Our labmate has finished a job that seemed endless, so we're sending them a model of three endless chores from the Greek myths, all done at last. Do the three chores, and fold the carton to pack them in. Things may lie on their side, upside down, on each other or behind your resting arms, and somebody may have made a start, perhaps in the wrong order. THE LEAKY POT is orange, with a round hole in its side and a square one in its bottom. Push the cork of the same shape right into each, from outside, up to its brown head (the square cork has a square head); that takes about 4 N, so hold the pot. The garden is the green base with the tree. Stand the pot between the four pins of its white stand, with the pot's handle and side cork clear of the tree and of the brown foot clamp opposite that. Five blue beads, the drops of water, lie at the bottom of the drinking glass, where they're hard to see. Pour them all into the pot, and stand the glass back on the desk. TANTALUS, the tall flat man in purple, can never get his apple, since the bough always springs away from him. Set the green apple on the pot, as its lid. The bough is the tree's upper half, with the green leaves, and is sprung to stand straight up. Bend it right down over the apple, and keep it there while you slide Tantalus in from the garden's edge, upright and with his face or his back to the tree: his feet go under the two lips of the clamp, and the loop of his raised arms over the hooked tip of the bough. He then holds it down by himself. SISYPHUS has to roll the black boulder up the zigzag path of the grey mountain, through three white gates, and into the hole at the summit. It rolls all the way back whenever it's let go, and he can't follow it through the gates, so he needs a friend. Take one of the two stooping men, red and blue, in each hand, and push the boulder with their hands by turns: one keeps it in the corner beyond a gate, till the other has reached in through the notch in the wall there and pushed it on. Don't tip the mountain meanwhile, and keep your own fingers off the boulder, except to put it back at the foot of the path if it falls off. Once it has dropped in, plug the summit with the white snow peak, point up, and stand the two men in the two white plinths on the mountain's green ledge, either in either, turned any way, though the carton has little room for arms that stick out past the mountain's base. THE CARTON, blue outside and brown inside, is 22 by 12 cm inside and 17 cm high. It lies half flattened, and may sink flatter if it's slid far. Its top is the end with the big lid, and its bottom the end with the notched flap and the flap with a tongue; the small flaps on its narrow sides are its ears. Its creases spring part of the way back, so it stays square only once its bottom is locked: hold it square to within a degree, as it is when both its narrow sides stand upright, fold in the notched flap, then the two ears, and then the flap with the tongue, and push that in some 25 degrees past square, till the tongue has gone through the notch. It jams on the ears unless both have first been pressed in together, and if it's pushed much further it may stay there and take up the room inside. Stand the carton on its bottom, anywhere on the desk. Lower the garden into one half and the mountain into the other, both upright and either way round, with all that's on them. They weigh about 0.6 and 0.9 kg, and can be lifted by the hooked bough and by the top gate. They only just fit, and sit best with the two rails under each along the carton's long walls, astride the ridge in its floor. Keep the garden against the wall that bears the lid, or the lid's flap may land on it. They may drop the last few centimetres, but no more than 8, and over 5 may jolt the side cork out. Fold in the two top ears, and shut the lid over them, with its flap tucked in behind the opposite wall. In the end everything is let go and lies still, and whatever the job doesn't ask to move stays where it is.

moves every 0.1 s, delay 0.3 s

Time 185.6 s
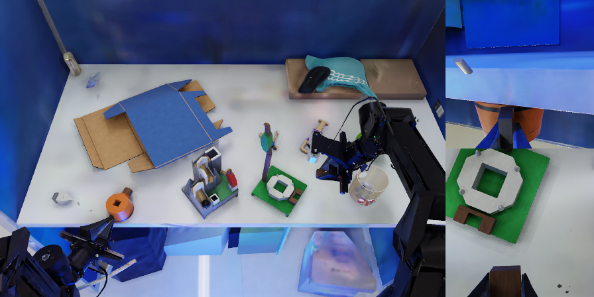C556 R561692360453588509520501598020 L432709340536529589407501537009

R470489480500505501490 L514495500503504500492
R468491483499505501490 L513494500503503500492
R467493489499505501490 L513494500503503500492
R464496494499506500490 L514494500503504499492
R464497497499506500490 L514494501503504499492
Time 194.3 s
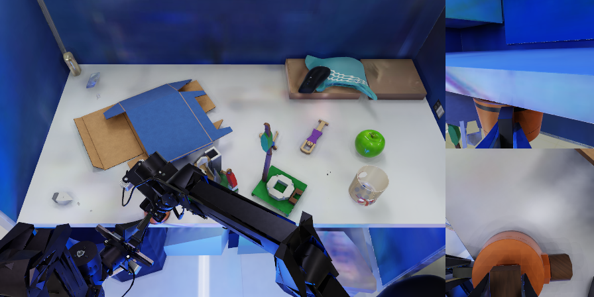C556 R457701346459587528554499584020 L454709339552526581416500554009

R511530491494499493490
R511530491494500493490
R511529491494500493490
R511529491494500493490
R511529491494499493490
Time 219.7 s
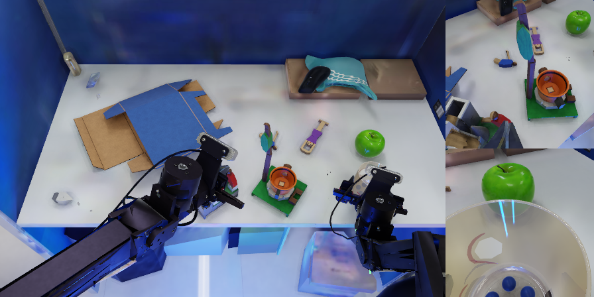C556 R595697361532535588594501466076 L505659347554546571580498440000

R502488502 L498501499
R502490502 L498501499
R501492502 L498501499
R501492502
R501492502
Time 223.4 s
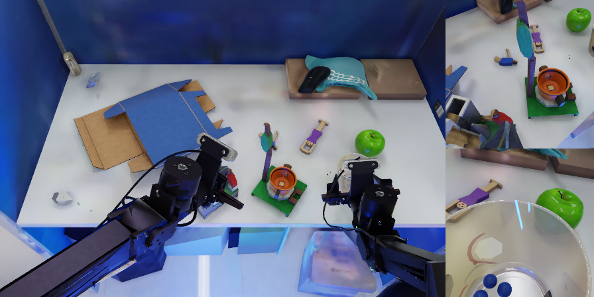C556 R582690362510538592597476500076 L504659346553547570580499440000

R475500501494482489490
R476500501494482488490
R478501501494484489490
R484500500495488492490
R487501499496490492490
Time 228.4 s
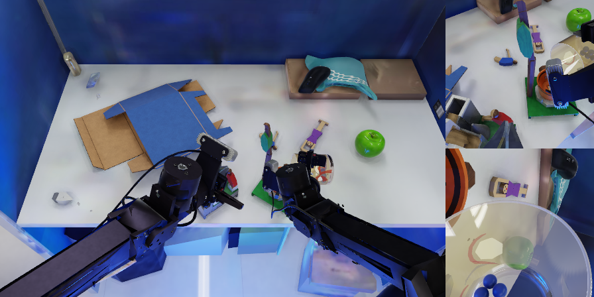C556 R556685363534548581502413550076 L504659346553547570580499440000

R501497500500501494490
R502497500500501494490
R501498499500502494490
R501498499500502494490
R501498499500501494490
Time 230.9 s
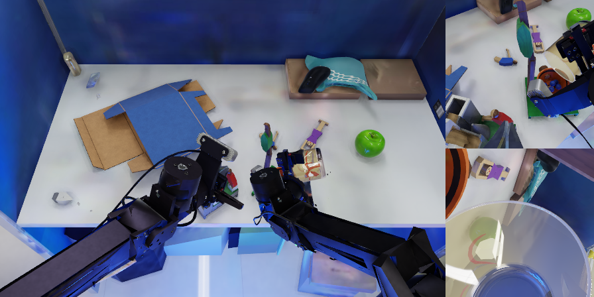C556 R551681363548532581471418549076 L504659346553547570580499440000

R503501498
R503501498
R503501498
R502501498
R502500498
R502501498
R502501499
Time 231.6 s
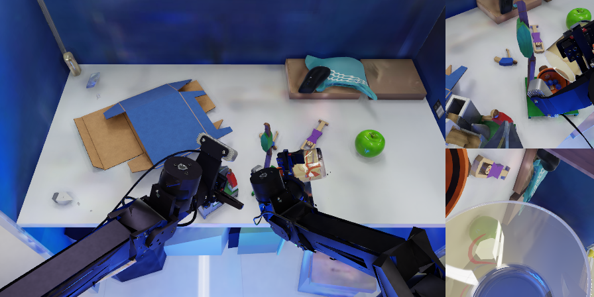C556 R552681363549532581471418549076 L504659346553547570580499440000

R502501499
R502501499
R502501499
R501501499
hold
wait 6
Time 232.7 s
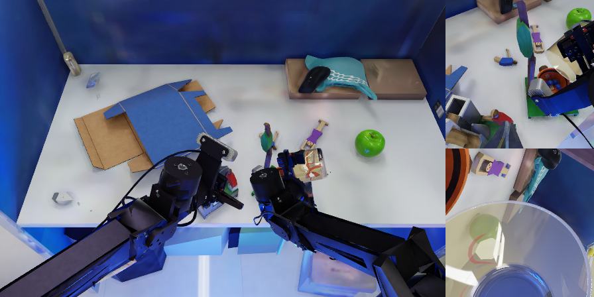C556 R552681363550531581471419550076 L504659346553547570580499440000

R503503500500499507490
R506505500501499515490
R506506500501499521490
R505507500501499522490
R503508500501498523490
R503508500501498523490
R503507501502498523490
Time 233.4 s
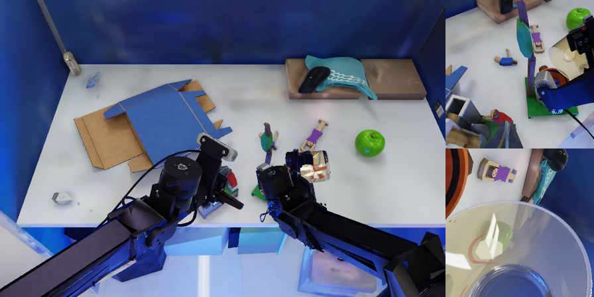C556 R554682363546538581481415550076 L504659346553547570580499440000

R503507501502498523490
R502505501502498523490
R500503502502498524490
R500502502503498524490
R500503501502497524490
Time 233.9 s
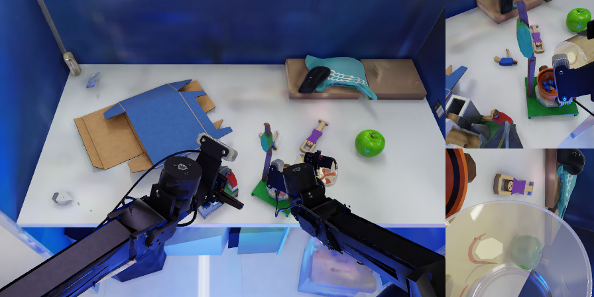C556 R559687362530552580513415550076 L504659346553547570580499440000

R499501501503497524490
R497499502503497524490
R495498503504497524490
R495498503504497524490
R494496503504497524490
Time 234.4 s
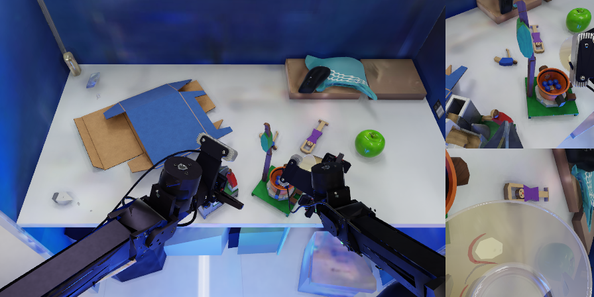C556 R562689362512559580541424550076 L504659346553547570580499440000

R494495503504497524490
R496495502504498524490
R498495502504498523490
R512495502506503519490
R523495502508507516490
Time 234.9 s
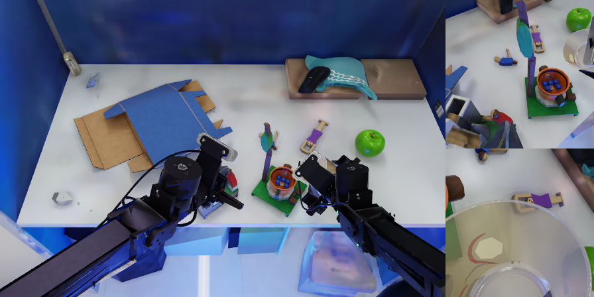C556 R563691362493559581564441549076 L504659346553547570580499440000

R522495502507507511490
R522494503507506510490
R525496502508507510490
R523497501507507509490
R525496502507507508490
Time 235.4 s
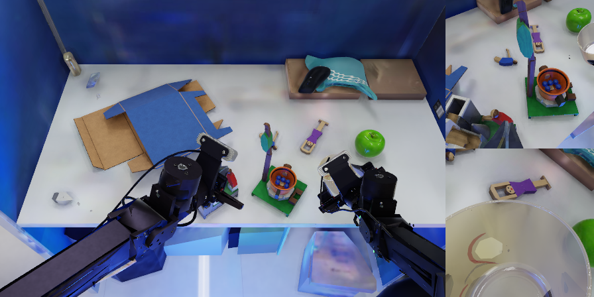C556 R574691362492553585581454536076 L504659346553547570580499440000

R528495503508508509490
R525496502507507508490
R524496502508507508490
R527496503508508509490
R525496502507507508490
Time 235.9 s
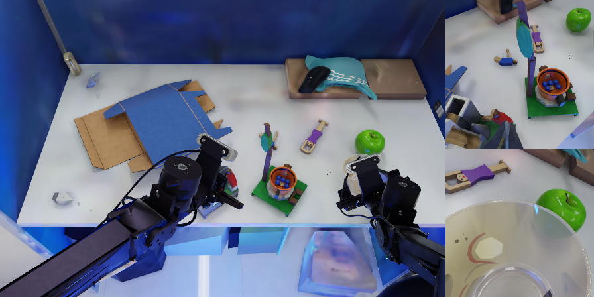C556 R590693362502547588591462518076 L504659346553547570580499440000

R525495502508507508490
R528495503509508508490
R526495503508507508490
R527493504508507507490
R530493505509508508490
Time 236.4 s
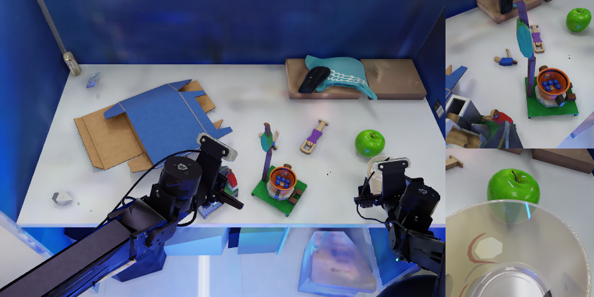C556 R603694362512542590596471501076 L504659346553547570580499440000

R526494504508507507490
R526494503508507507490
R530494503508508507490
R527494503508508506490
R528495503508508506490
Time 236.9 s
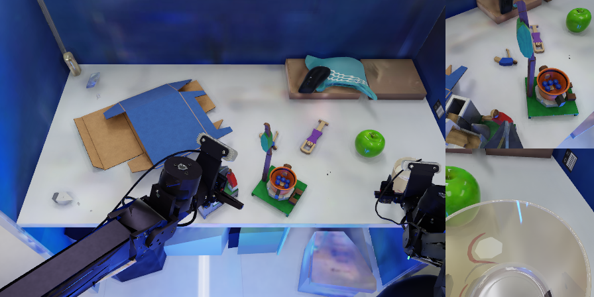C556 R620696362525538589596484479076 L504659346553547570580499440000

R531495504508508507490
R528494503508508506490
R518503503506505505490
R511512504506502504490
R505512504505500502490
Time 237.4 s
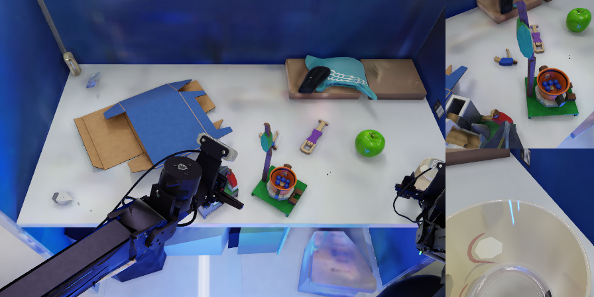C556 R636697363538536585592496461076 L504659346553547570580499440000

R501504505504498500490
R497500504503497500514
R496499503502497500513
R496499502501497500511
R495500502501497501500
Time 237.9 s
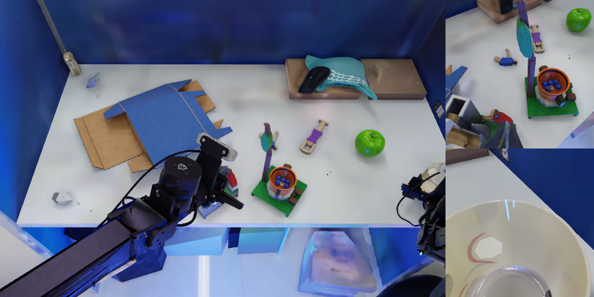C556 R641702363542534584589501455076 L504659346553547570580499440000

R489494490501497501500
R483487478500497501500
R486486483501497501500
R483487484500496501500
R478488478499496502500
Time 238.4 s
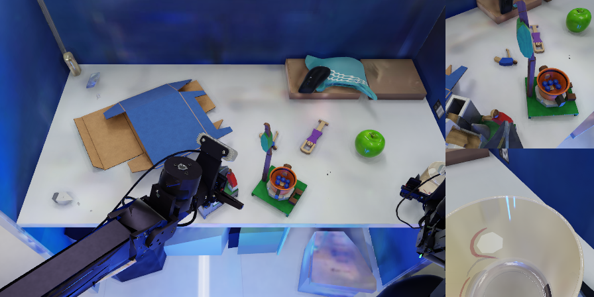C556 R640701360543533584589501455087 L504659346553547570580499440000

R482489483500496501500
R475491493498495502500
R465492499495494504500
R461490501495494504500
R464498509493494505500
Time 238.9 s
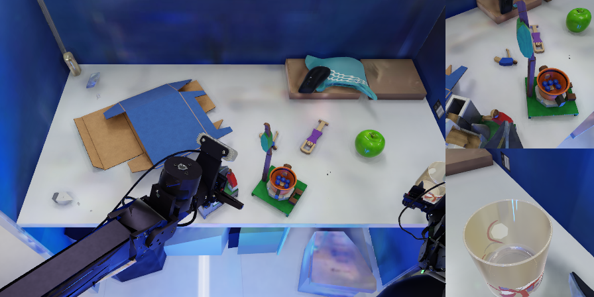C556 R635693351543532584589501455087 L504659346553547570580499440000

R466503518491495505500
R471503521492495505500
R476506525493495505500
R481510530492495505500
R482512532492494505500
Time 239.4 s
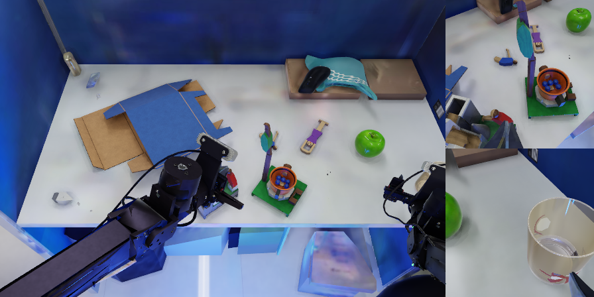C556 R620688355536541584592499460087 L504659346553547570580499440000

R481512532492494505500
R481512532492494505500
R482511529493495505500
R486509518495496504500
R489508515495496504500
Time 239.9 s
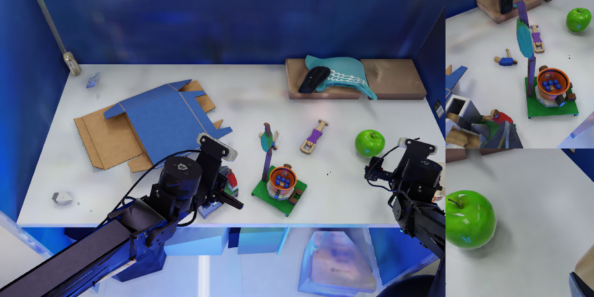C556 R612691370530552580594499466087 L504659346553547570580499440000

R490507515496496504500
R488506515496496504500
R488506512496496504500
R489506510497497503500
R491506508498497503500
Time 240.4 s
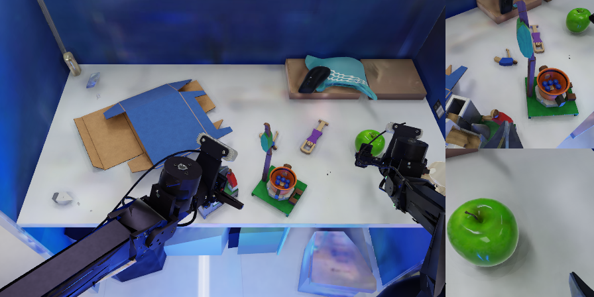C556 R609693379526558577595499469087 L504659346553547570580499440000

R492505507498497503500
R492504507498497503500
R491504507498497503500
R492505506498497503500
R493504503499497503500
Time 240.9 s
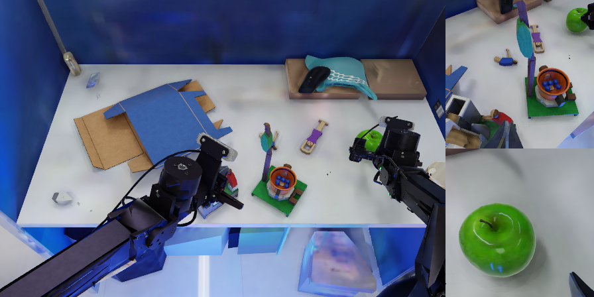C556 R606694384524561575596499471087 L504659346553547570580499440000

R493503501499498503500
R493502501499498502500
R494503501499498502500
R495503500500498502500
R494503500500497503500
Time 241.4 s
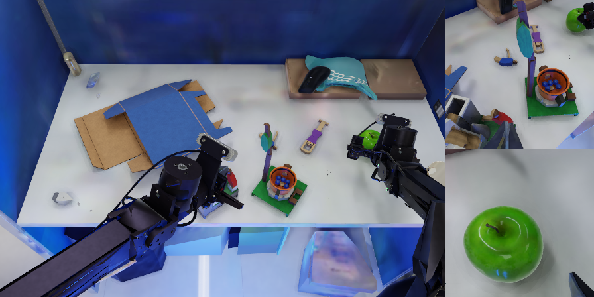C556 R605695386523563575596499472087 L504659346553547570580499440000

R494502500500497502500
R494502501500497502500
R495502501500497502500
R495502501500497503500
R494502501500497503500
R494502501500497502500
R494502500500497502500
R494502501500498502500
R494502501500498502500
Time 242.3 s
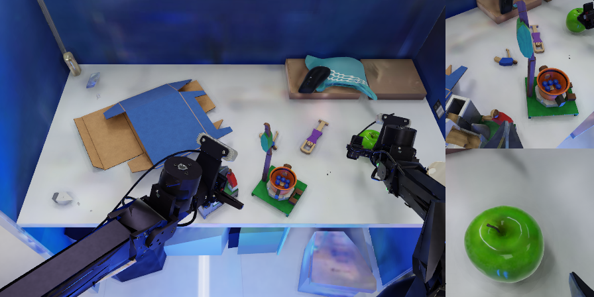C556 R605695386523563574596499472087 L504659346553547570580499440000

R495502500500498502500
R495502501500497502500
R495502501500497502500
R495502501500497503500
R495502500500497503500
R494502500500497502500
R494502501500497502500
R494502501500498502500
R494502501500498502500
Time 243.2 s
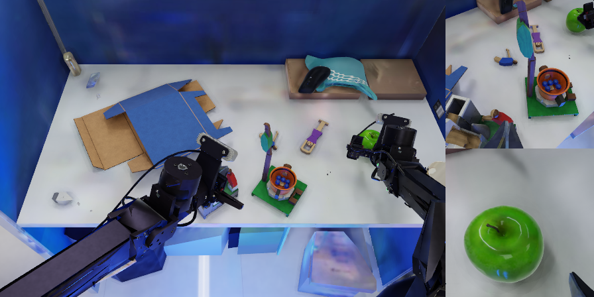C556 R605695386523563574596499472087 L504659346553547570580499440000

R494502501500497502500
R495502500500497502500
R494502501500497502500
R494502501500497503500
R496508507500497503500
R497514512500496503500
R498516515500496503500
R498513516501497503500
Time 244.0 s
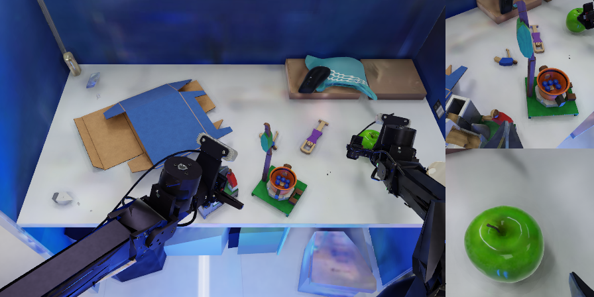C556 R605695386523563574596499472087 L504659346553547570580499440000

R499511516501497503500
R499512516501497502500
R499512515501497502500
R499511515501497502500
R497506510501497502500
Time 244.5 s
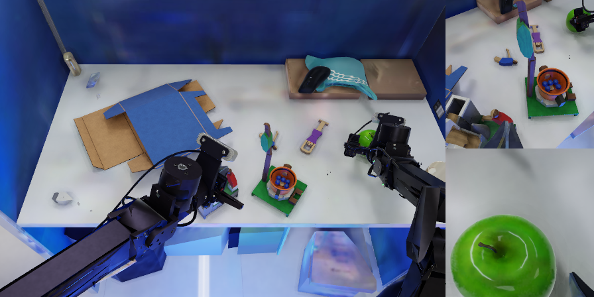C556 R606702392522564574596500472087 L504659346553547570580499440000

R496502505501497502500
R495500503501497502460
R495500502501497502460
R495501502500497502460
R495501502500497502460
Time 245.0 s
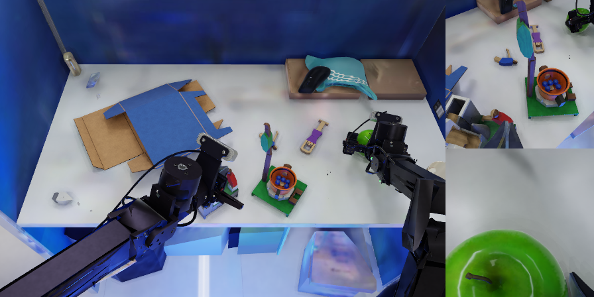C556 R607705396522564574596500472083 L504659346553547570580499440000

R495501501500497502460
R495491501500497503490
R494481501500497503490
R495473501501497502490
R495469501501497502490
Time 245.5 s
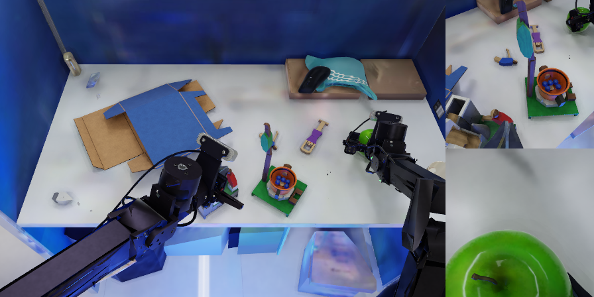C556 R607705397522563574596500472078 L504659346553547570580499440000

R495482500500497502490
R494493500500497502490
R494500500500497502490
R494499500500497502490
R494499500500497502490
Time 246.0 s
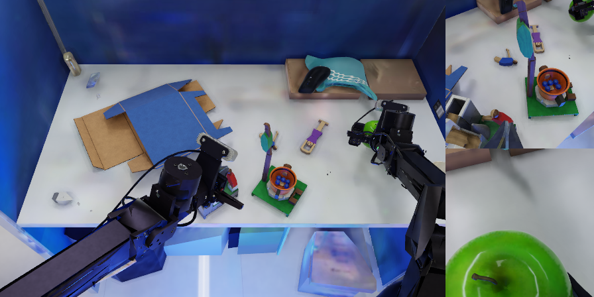C556 R607696397521564574596500472078 L504659346553547570580499440000

R494499501501497502490
R494499501501497502490
R494498501501497502490
R494498501501497502490
R494498501501497502490
R494498501501497502490
R494498501501497502490
R496498501
R498498501
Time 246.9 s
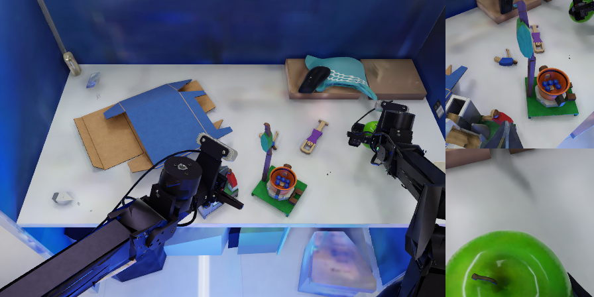C556 R607696397521564574596500472078 L504659346553547570580499440000

hold
hold
R486497493500494500490
R473494486500489500490
R467492484500486500490
R464492485501485500490
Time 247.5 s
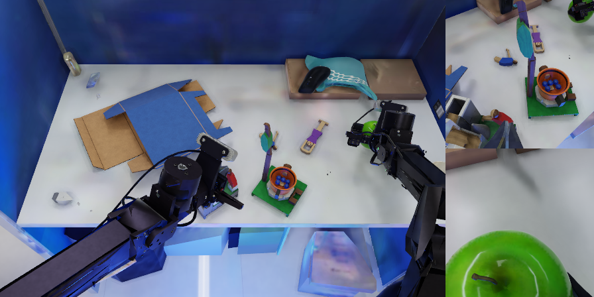C556 R606696397519564575597502474078 L504659346553547570580499440000

R465494484500485500490
R467494484500486500490
R467494483500486500490
R465495482500485500490
R466495482499486500490
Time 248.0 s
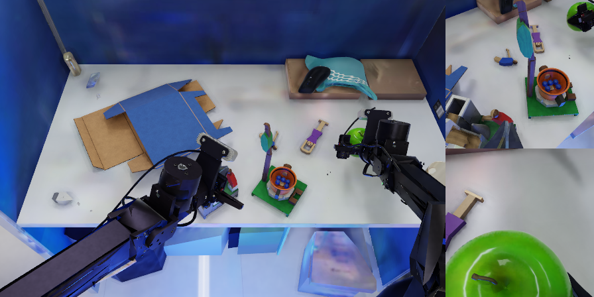C556 R591692388502564577600502496078 L504659346553547570580499440000

R465496482499486500490
R464497481499485500490
R466498481499485500490
R466497480499485500490
R465496479498485500490
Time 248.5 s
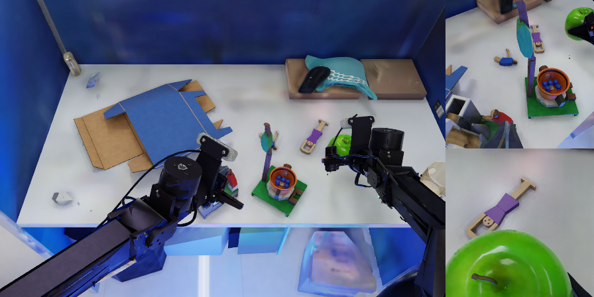C556 R577688379486563576599501517078 L504659346553547570580499440000

R465497480498486500490
R465498480498486500490
R465499479498485500490
R466498479498485500490
R468500483498487500490
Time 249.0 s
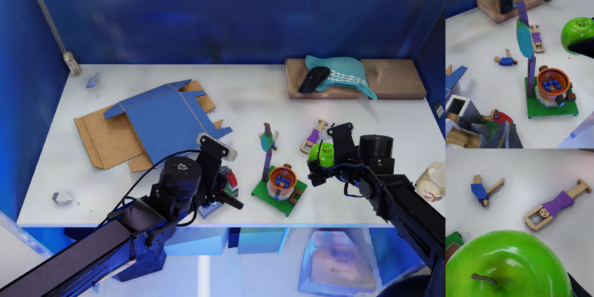C556 R562685369470563572592500538078 L504659346553547570580499440000

R472501487498490500490
R477503490498492500490
R482503491498493501490
R486503493498495501490
R489505497498497501490
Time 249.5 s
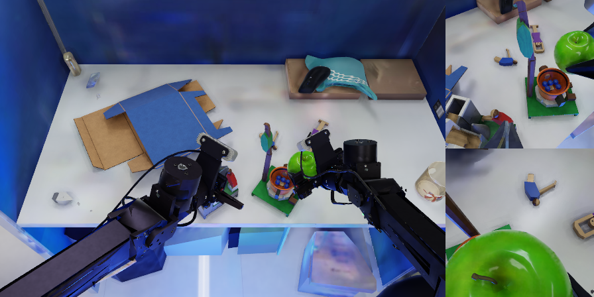C556 R548683362457563564583500555078 L504659346553547570580499440000

R491506501
R492506503
R492505505
R493504505
R493505505
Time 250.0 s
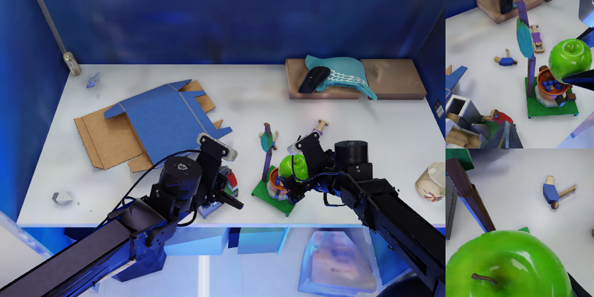C556 R543683360454564562580500560078 L504659346553547570580499440000

R495504504
R497503503
R499502502
R499502501
R499502501
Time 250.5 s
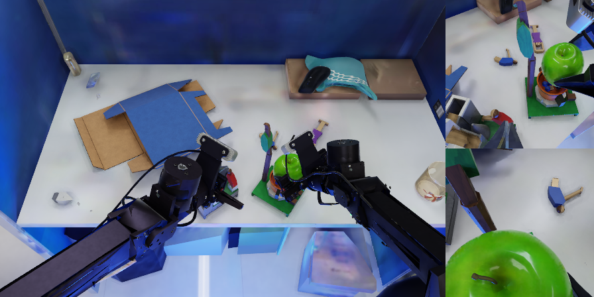C556 R540685362453564561580501560078 L504659346553547570580499440000

R499502501
R499502501
R499502501
R499502500
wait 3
R498506501
R496512502
R497514502
R499512501
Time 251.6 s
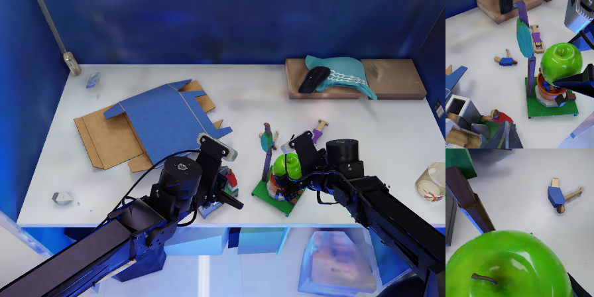C556 R540685362453564561580501560078 L504659346553547570580499440000

R500509500
R500509500
R500507499500500500514
R501505498499500499510
R501504498499500499509
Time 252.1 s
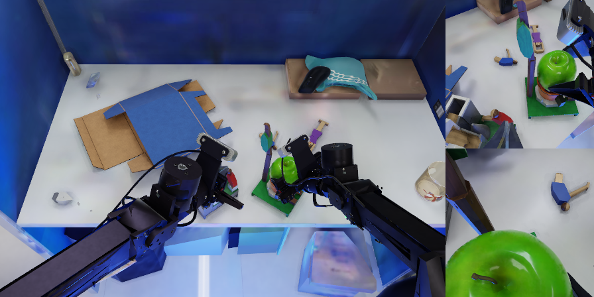C556 R539690363453564561580501560078 L504659346553547570580499440000

R501503498
R501503498
R501503498
R501503498
R501503498
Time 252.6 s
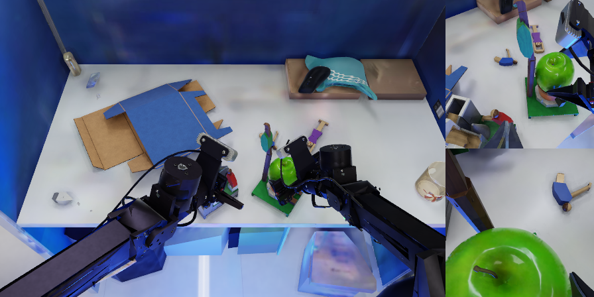C556 R538691363453564561580501560087 L504659346553547570580499440000

R501503498
R507494489
R514485479
R519475478499502500500
R520472481498503501500
R518474497496509501500
R516474512495514501500
R516476520494519500500
